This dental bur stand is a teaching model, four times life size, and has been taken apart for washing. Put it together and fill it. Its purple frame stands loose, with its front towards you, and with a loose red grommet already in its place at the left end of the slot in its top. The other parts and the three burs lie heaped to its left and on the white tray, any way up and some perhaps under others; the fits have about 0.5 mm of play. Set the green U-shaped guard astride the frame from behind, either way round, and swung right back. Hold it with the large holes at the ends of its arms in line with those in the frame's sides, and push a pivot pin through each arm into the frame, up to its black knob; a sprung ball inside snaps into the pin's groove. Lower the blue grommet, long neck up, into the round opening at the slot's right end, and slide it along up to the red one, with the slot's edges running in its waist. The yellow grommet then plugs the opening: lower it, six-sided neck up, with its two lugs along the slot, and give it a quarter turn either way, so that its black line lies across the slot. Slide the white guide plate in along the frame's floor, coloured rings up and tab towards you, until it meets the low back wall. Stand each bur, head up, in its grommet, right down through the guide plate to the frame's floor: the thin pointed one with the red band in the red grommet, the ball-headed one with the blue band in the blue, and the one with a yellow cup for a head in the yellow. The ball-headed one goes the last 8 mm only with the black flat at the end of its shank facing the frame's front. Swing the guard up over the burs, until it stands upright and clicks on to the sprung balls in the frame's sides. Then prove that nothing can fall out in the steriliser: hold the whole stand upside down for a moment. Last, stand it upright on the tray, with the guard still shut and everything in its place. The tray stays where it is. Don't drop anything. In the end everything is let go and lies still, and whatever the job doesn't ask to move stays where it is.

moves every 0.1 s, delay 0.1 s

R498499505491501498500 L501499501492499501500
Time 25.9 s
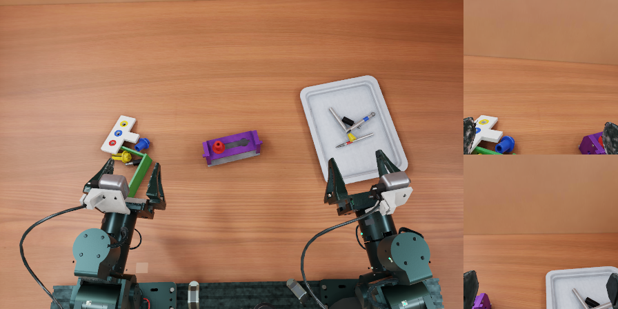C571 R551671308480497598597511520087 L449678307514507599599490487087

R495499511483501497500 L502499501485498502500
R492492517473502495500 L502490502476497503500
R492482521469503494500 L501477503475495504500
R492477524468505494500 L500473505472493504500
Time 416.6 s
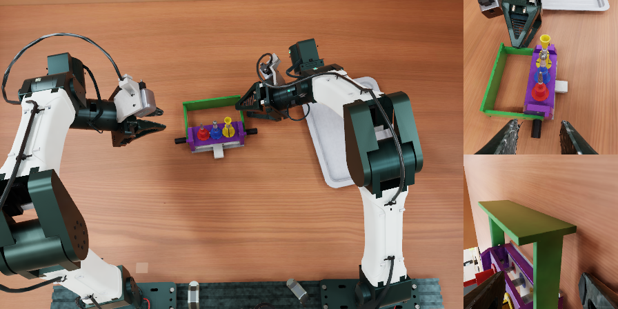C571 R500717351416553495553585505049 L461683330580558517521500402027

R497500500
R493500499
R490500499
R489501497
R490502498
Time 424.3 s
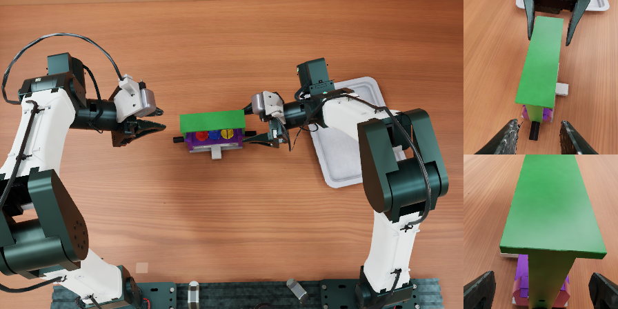C571 R500707336409540493490495599066 L461683330580558517521500402027

R498493500499499503500
R498493500499499503500
R498494500500499503500
R498495501
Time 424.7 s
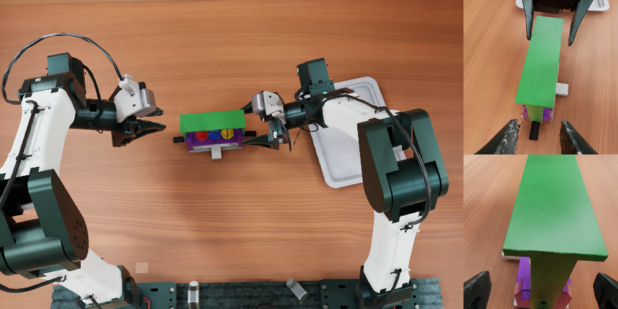C571 R500707336408539492490496599070 L461683330580558517521500402027

R499496502
R499497502
R499498502
R499498503
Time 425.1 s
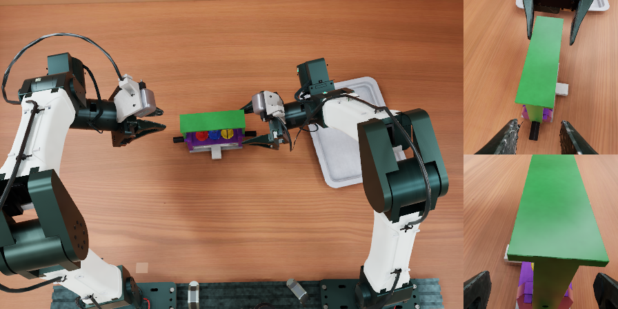C571 R500706335408537492489496599070 L461683330580558517521500402027

R500498503
R500498502
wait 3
R497508500498501500500 L490493498
R494515500497502500500 L480486496
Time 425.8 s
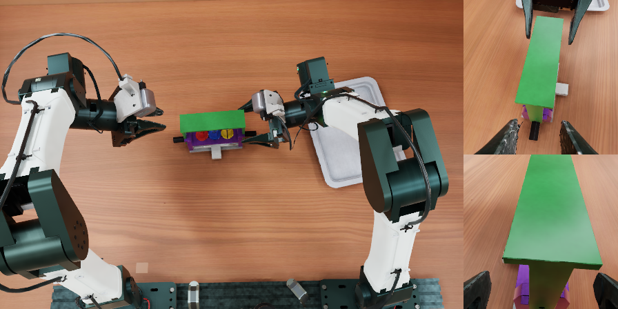C571 R499705336407537492489494599070 L461683330580558516521498402027

R493521498495502500500 L470479499503499501500
R493529491490502499500 L468479502507501502500
R495535487488501498500 L473483502507502502500
R496535486487501498500 L477487502507503502500
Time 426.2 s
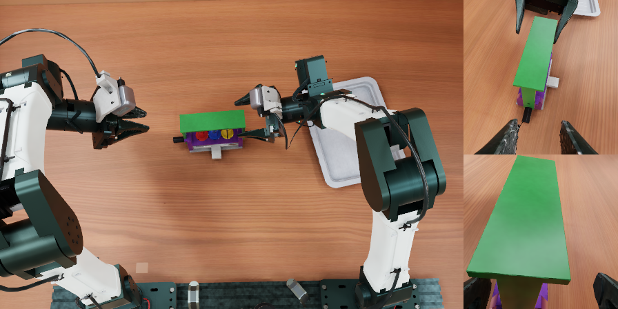C571 R497705339406535496492489599070 L453677327580557516524493403027

R497531488489501498500 L481490502506503503500
R497528488490501498500 L483492502505503503500
R497527487491501498500 L486493502505502503500
R498527487491500498500 L487495501504502503500
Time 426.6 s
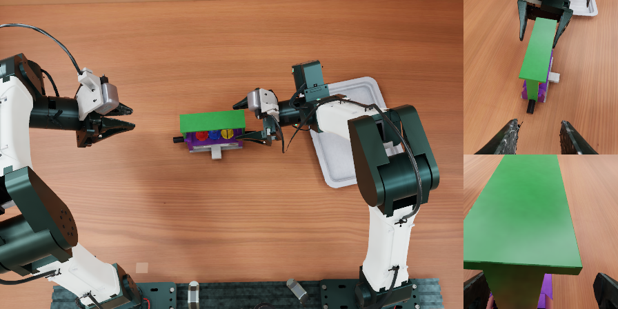C571 R496709339406534496493492599070 L448673326580557517523496403027

R499526487491500497500 L491497501503502502500
R499523488492500497500 L491498502503502502500
R499520488493500498500 L490498502502501502500
R500520488493500498500 L489496501502501502500
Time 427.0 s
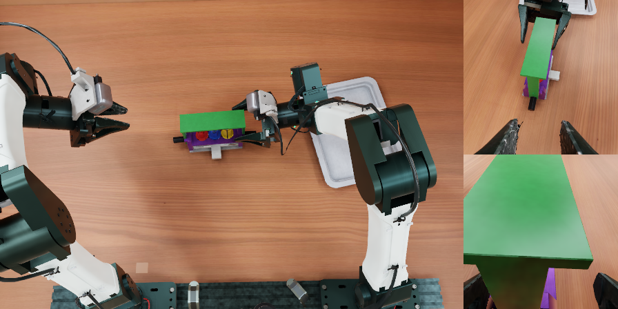C571 R496710339406534496493494600070 L446671326580557517522497403027

R500520488493500497500 L489496501503501502500
R500520488493500497500 L492498502503501502500
R500517490494500498500 L494500503502501502500
R501512494496500498500 L495500502
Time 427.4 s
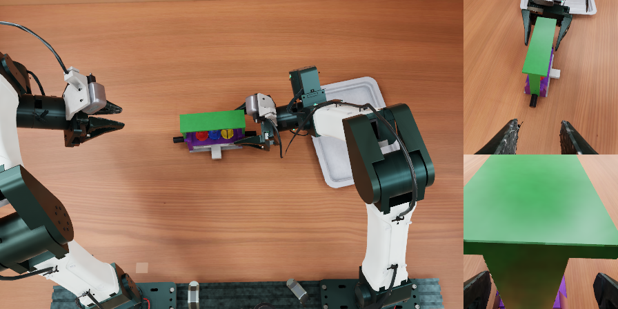C571 R495713337406534494493498600070 L444670326580557517523497403027

R501506498 L496501502
L496501502
L496501502
L496500502
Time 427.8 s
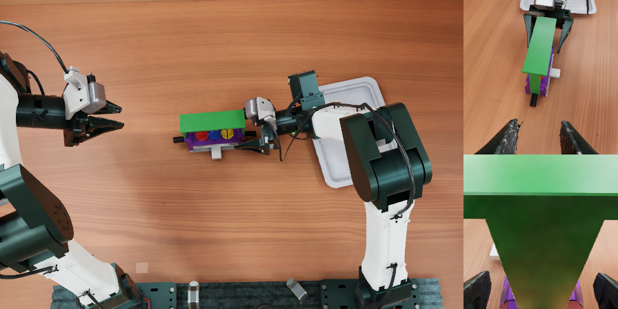C571 R496715336407535493493501600070 L444670326580557517522498403027

L497500501
hold
hold
hold
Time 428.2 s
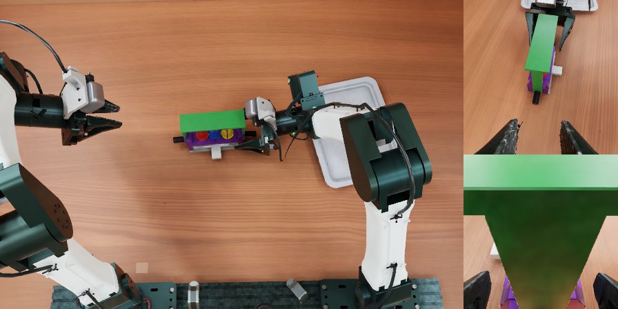C571 R496715336407536493493501600070 L443670326580558517522499402027

hold
R500499501501500500460
R500499501501500500460
R500499501501500500460
